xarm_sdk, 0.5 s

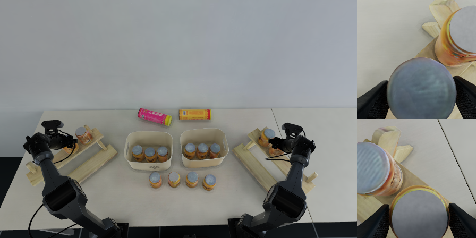R 335 -511 224, 44 -17 -88, -36 -93 0, 63. L 385 537 226, 46 4 -89, 6 -100 -2, 63. Camera -84 21 1085, 57 -3 -82, -4 -100 1
right.set_servo_cartesian([334.5, -511.1, 223.9, -179.9, -28.1, -21.3])
right.set_gripper_position(507)
left.set_servo_cartesian([385.0, 536.7, 225.8, -178.8, -27.6, 3.0])
left.set_gripper_position(510)

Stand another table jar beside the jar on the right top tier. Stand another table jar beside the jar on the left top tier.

right.set_servo_cartesian([339.4, -513.1, 210.8, -179.9, -27.7, -21.0])
right.set_gripper_position(173)
left.set_servo_cartesian([393.6, 539.0, 211.5, -179.5, -28.2, 3.9])
left.set_gripper_position(178)
